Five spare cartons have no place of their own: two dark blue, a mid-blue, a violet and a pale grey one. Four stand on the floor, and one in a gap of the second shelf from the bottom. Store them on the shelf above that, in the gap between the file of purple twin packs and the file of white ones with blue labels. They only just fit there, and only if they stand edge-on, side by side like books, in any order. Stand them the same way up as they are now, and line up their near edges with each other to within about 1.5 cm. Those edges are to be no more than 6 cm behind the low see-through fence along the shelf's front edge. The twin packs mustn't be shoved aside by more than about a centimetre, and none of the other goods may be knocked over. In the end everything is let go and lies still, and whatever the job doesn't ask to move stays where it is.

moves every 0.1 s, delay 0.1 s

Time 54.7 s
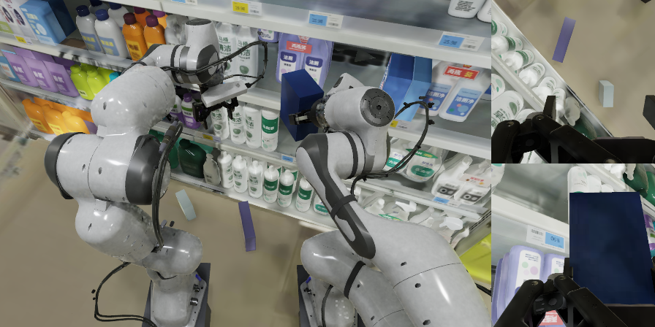C553 R538666420481570569403498476069e572654263 L472704444506599488411500454089e436614338

R544499494510542497490 L516595489506513502500
R542502499510538496490 L516595491506513502500
R541502504510535496490 L516596492506512501500
R538503516509529495490 L516597493505512501500
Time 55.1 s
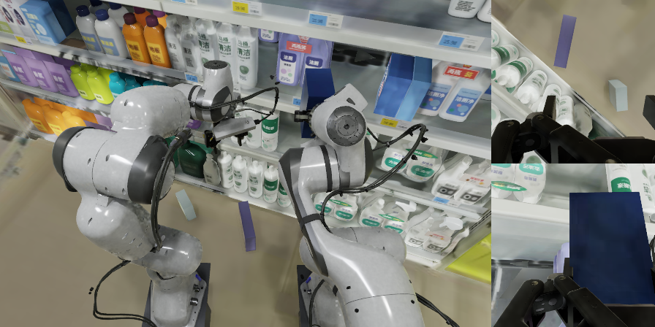C553 R545665419507565576401498511069e554661258 L478731438503600492407500464089e438614341

R537504525508523495490 L517597493505512501500
R532504527506517496490 L517598495504511501500
R526504526504513496490 L517599496504511501500
R519503518502509497490 L516601497503509501500
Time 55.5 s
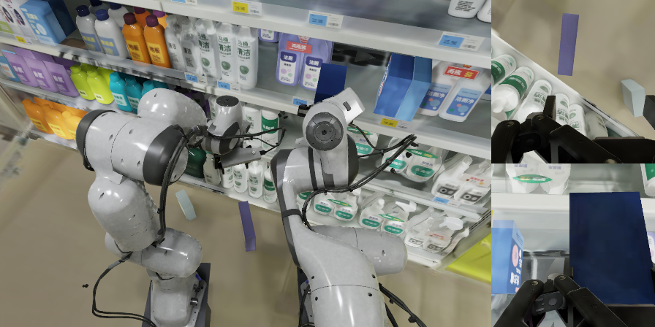C553 R552665424522559577404498529069e542661260 L483757433501600497403500474089e443617354

R514502511501507497490 L516603498502507500500
R511500506501506497490 L516604499501504500500
R510497503502505497490 L514605501501503499500
R511496502502505497490 L512601505
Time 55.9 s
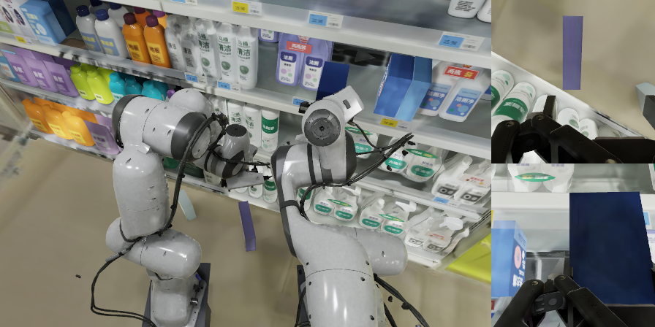C553 R554667427524559577405498531069e539657262 L487783430500600499402500482089e452626373

R511497502501505497490 L510598507
R511497502501505497490 L508586509
R511498502501505497490 L506576509
R511498502501505497490 L504559510
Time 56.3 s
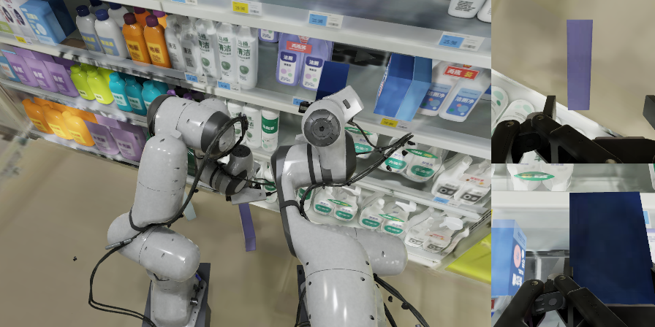C553 R554667427524559577405498531069e539657263 L490807428500600498401500484089e463642390

R511498502501505497490 L503545510
R511498502501505497490 L501530509
R511498502501505497490 L500520508
R510498502501505497490 L499513507
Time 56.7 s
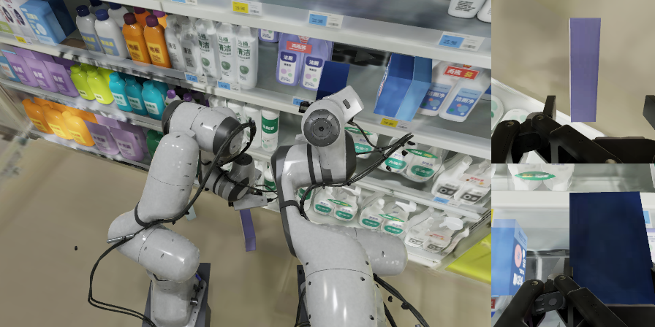C553 R554667427525559577405498532069e539657263 L491818429500600498401500484089e467651396

R508498501501504498490 L498511506
R505498501 L498510505
R502498500 L497510504
L497511503
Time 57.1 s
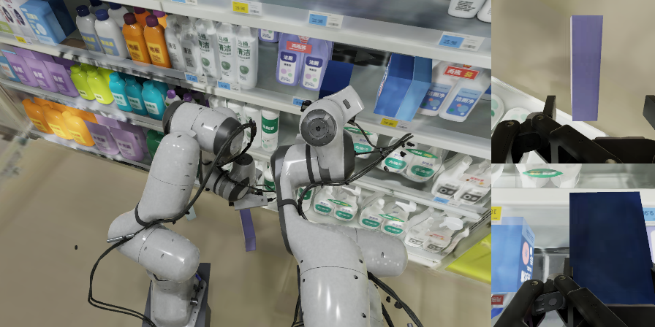C553 R556666428528558577406500535069e536657263 L491818430500600498401500484089e467652396

L497511503
L497511503
L497511503
L497511503
L498510503
L499508502
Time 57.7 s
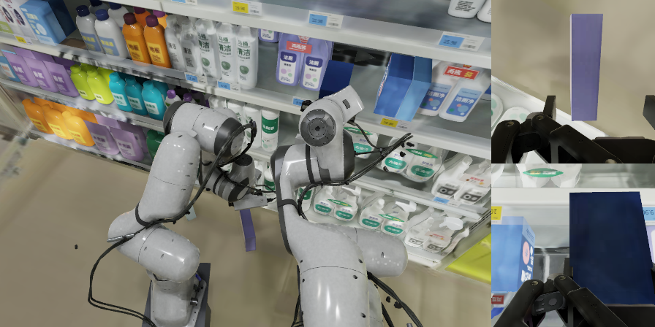C553 R556666428529557577406500535069e536657263 L491819430500600499401500483089e468653397

L500504501
hold
hold
hold
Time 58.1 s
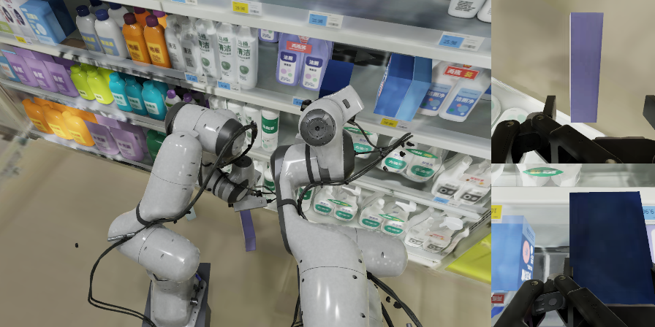C553 R556666428529557577406500535069e536657264 L491821431500600499401500483089e468655398

hold
R505501513 L500514501
R510502526 L500529502
R518503546501500500490 L500549502
R522506563 L501565503
R524507573499500500490 L501575504
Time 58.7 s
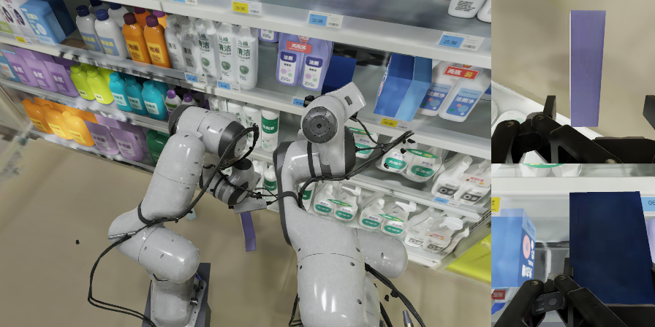C553 R559665433530555578407499536069e533651269 L490827431500600500401500483089e470661400

R524507577 L502580505
R523505578499499500490 L503576506
R522504577 L503571507
R519503569500498500490 L504556507
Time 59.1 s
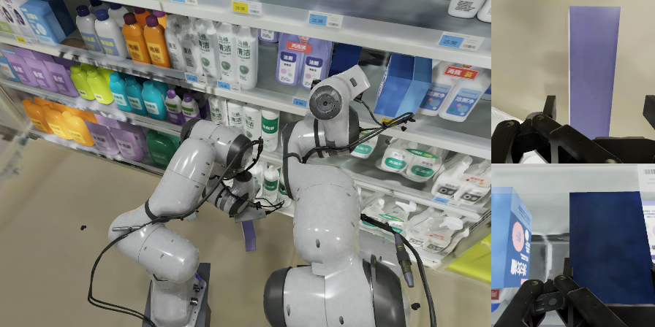C553 R567666452532553578408500538069e530633289 L490848430500600499401500483089e473679405

R517502562501498500490 L504543507
R510508546499498501490 L503526507
R504514533497498502490 L503514506
R498525520494498503490 L502505505
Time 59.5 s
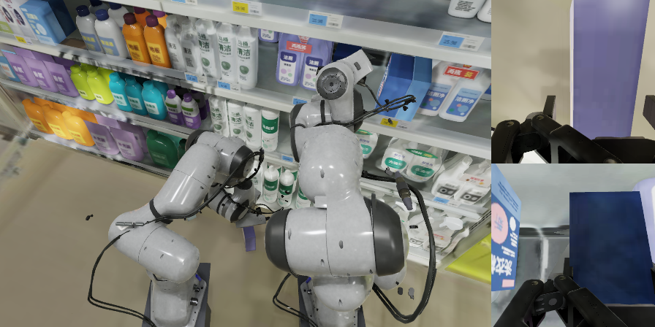C553 R573668468532553578407500538069e531623308 L490860431500600499401500484089e474692407

R494532512492498504490 L502501503
R491532509492499503490
R490531507492499503490
R490525506493500502490
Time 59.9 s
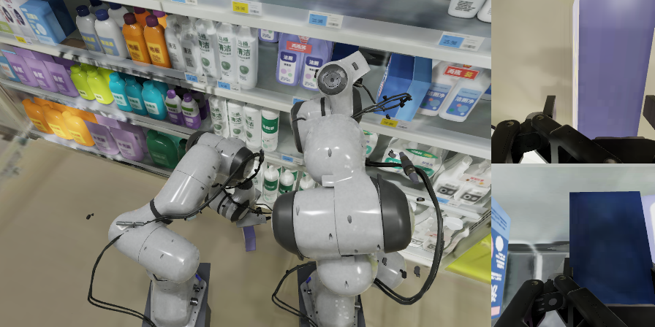C553 R572676472529559575407499536069e534620314 L491861432501600500401501484089e474693407

R491521505494500502490
R494514503496501502490
R497509501497501501490
R498505500
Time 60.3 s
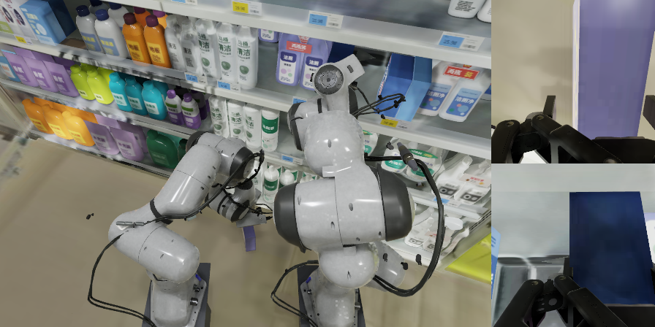C553 R569681474527562573407499536069e535619318 L491861432501600500401500483089e474693407

R498503499
R498503499
R498503499
R498503499
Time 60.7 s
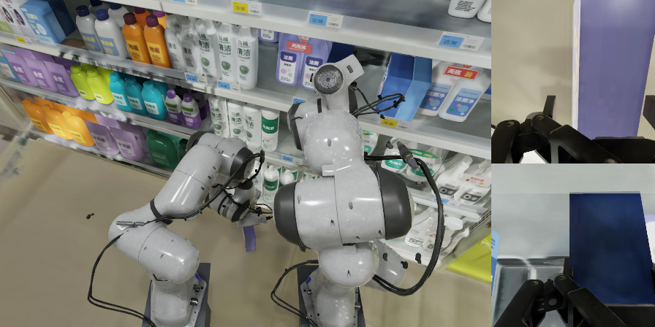C553 R569682474527562573407499536069e535619318 L491861433500600500401500483089e474693406

R498503499
R498503499
R498502499
R499502499
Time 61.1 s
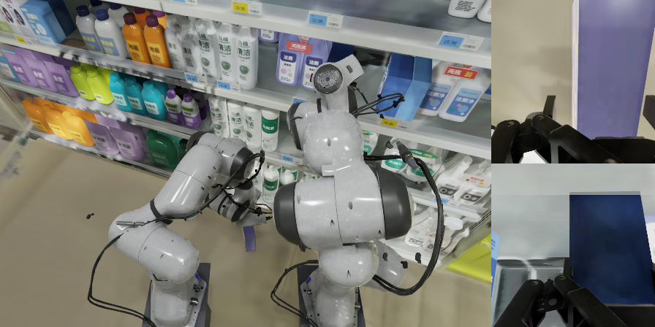C553 R569682474528563573407499536069e534619318 L491861432500600500401500483089e474693406

hold
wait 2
R500501499
R501501499
R502501498499500500521 L499500500500500500460
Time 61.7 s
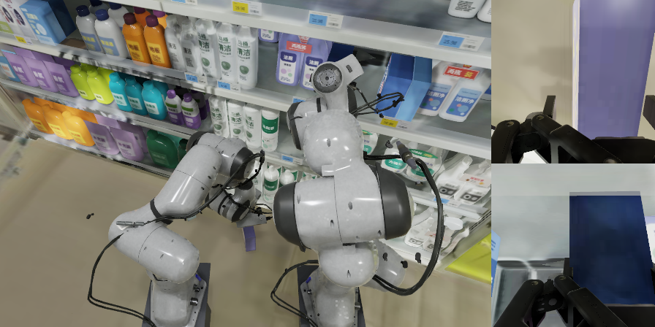C553 R569682474528563572407500536069e534619318 L491861432500600500401500483089e474693406

R502501498499500500521 L499500500500500500460
R502501497499500500521 L499500500500500500460
R502502496499500500513 L499500500500500500460
R499499486499500500505 L499487500500500500460
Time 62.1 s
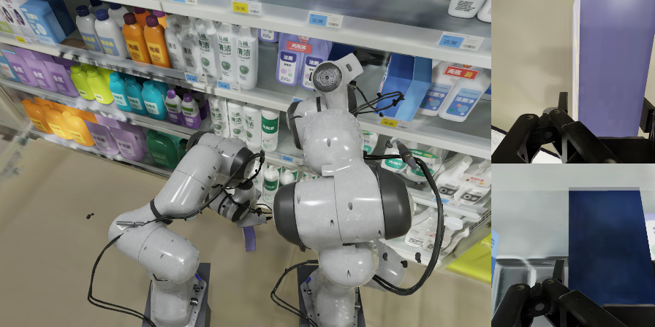C553 R569681474528563573407499536087e534619318 L491861432500600500401500483062e474693406

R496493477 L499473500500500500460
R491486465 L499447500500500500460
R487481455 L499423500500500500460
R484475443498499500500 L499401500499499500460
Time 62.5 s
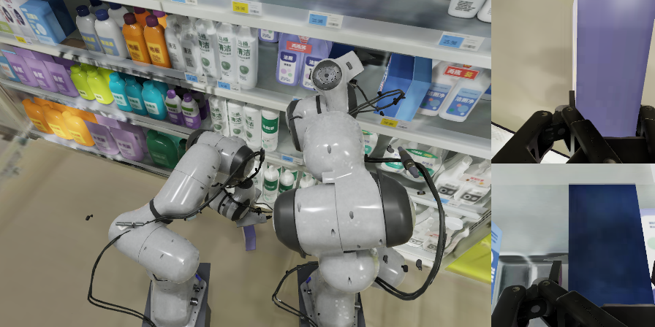C553 R568678472528563572407500536089e534620313 L491857433501600500401501483049e474688406

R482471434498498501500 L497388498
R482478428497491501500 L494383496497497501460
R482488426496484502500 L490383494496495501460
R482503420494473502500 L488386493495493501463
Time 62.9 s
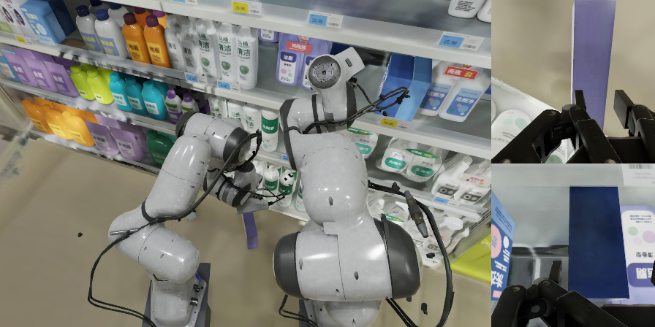C553 R562667457527564572406501534089e535627295 L493831436501600501402501482033e470665401

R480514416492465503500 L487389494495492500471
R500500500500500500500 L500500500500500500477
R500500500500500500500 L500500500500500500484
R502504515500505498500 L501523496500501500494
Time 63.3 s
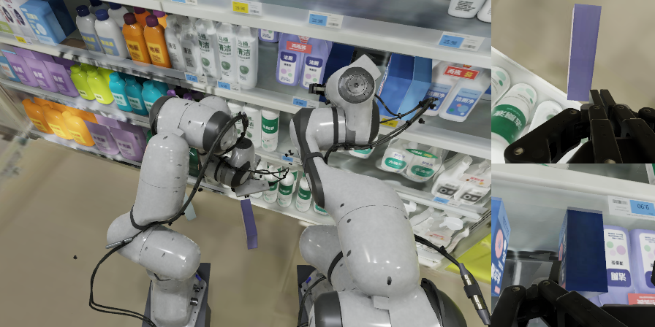C553 R560662441513567573401501517089e547636277 L492806438501600498403501476003e462644392

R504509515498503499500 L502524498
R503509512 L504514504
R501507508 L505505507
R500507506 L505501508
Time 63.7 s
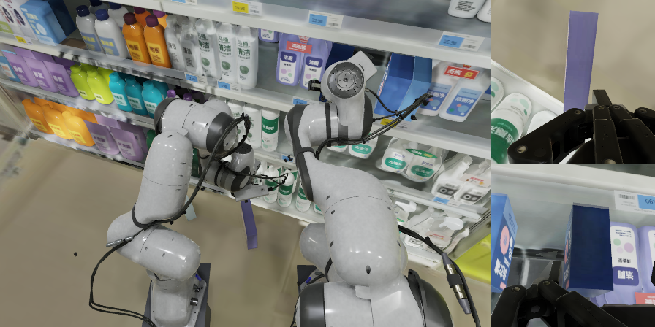C553 R561662443518567572402503521089e542634280 L491812435501600496403500477000e463648395

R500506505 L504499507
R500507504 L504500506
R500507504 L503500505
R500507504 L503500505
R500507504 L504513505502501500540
